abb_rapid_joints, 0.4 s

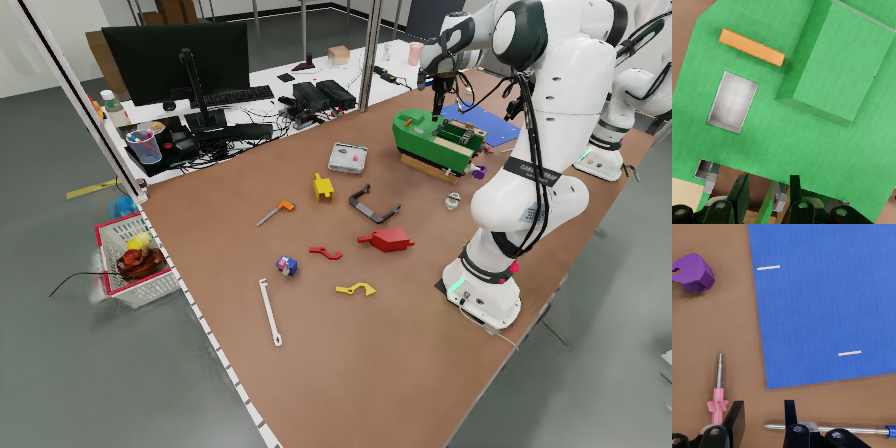R joints 48 -15 -10 -156 -24 146 73, 339 -282 157, 23 -7 -97, -25 -97 1, 32. L joints -28 18 -12 -107 -6 130 -70, 499 105 208, 0 -18 -98, 59 -80 14, 32. Camera -50 1170 752, 47 -48 -74, -66 -75 7
T_ROB_R: MoveAbsJ [48.4,-15.3,-10.2,-156.4,-23.7,146.0,72.6], vmax, fine, tool0;
T_ROB_R: g_MoveTo 31.9;
T_ROB_L: MoveAbsJ [-27.6,17.8,-12.0,-106.6,-6.3,129.6,-69.8], vmax, fine, tool0;
T_ROB_L: g_MoveTo 31.9;

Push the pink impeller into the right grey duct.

T_ROB_R: MoveAbsJ [51.1,-10.3,-5.1,-153.8,-22.8,147.2,81.2], vmax, fine, tool0;
T_ROB_R: g_MoveTo 32.1;
T_ROB_L: MoveAbsJ [-22.7,9.2,-11.1,-118.6,-16.2,134.9,-65.1], vmax, fine, tool0;
T_ROB_L: g_MoveTo 32.1;
